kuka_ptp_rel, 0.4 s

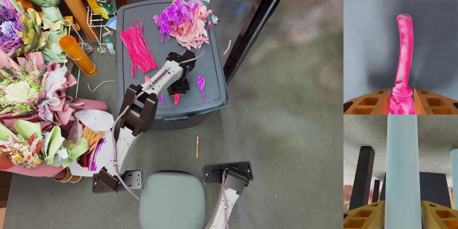R joints 154 197 139 -80 15 -17, -235 -70 -288, 75 -9 -65, 6 100 -6, 35. L joints -37 143 122 -71 -1 -40, 383 -47 10, -1 3 -100, 6 -100 -3, 22. Camera 2 -2 822, 32 -2 -95, -8 -100 -1

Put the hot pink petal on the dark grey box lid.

R: GRIP(0.0)
L: PTP_REL {A1 -0.01, A2 -0.30, A3 -0.73, A4 0.70, A5 -0.16, A6 0.02}
L: GRIP(0.0)
